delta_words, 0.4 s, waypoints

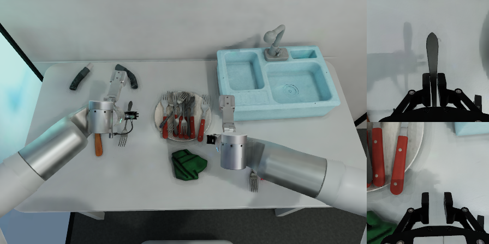R 114 773 339, 0 85 52, 100 1 -1, 18. L -195 781 431, 4 85 52, 100 0 -8, 9. Camera 851, 0 89 45, 100 0 0

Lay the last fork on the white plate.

R right 115 down 4 near 67 cw 1 open 1 L right 0 tipaway 0 close 9
